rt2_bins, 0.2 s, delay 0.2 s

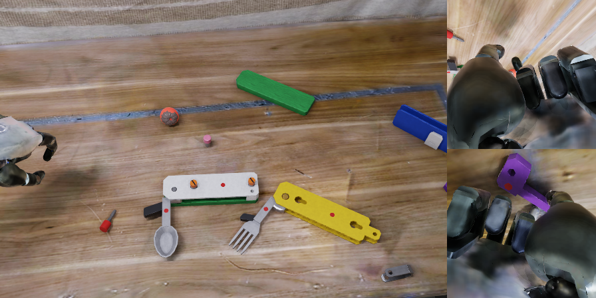R 366 -567 14, 21 15 -97, -58 81 0, 21, tips -9 -143 243, -8 -171 243, 5 -144 145, 30 -140 147, 46 -147 132. L 555 287 140, 20 -7 -98, 92 -33 21, 19, tips -44 149 232, -43 178 230, -22 150 141, 1 149 140, 15 160 128. Camera 29 42 881, 57 -9 -82, -15 -99 0

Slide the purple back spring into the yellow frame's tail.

0 128 128 128 128 128 129 255 130 124 126 129 132 126 128 128 128 128 128 128 128 128 128 128 128 128 128 128 128 198 128 128 128 128 128 128 128 128 128 128 128 128 128 128 128
